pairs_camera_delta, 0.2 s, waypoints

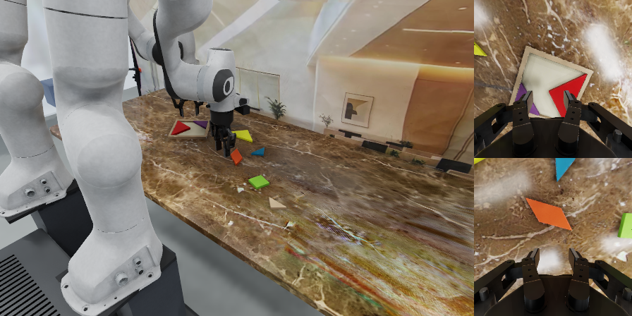R -49 -30 996, -1 84 54, 55 45 -70, 47. L -195 -187 1188, 0 84 54, -95 16 -26, 49. Camera 578, 0 -84 -54

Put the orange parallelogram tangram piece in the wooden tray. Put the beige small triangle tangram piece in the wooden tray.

R: position x=+18 y=+13 z=-22 rotation rx=+0.5 ry=+3.7 rz=+2.3 | L: position x=+21 y=+16 z=-18 rotation rx=+0.3 ry=-0.1 rz=+0.0 grip=-1
